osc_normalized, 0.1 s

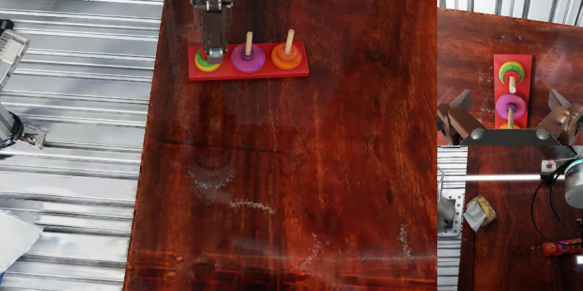R 635 -156 68, -1 0 -100, 15 -99 -1, 91. Camera 595 264 557, 3 -45 -89, -100 -8 1

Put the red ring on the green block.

[0.002, 0.016, 0.068, 0.000, 0.000, 0.000, -0.99]
